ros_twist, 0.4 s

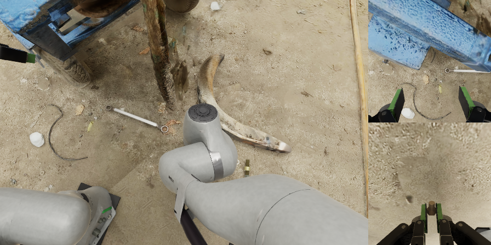R 248 -15 78, -27 -7 -96, 18 -98 2, 17. L 348 521 391, 48 0 -88, 2 -100 1, 88. Camera 164 -6 838, 31 10 -95, 33 -95 0

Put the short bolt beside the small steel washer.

right_twist: {linear: {x: 0.039, y: -0.096, z: -0.009}, angular: {x: -0.01, y: -0.02, z: -0.43}}
right_gripper: {position: 0.000}
left_twist: {linear: {x: 0.000, y: 0.000, z: 0.000}, angular: {x: 0.00, y: 0.00, z: 0.00}}
left_gripper: {position: 0.088}
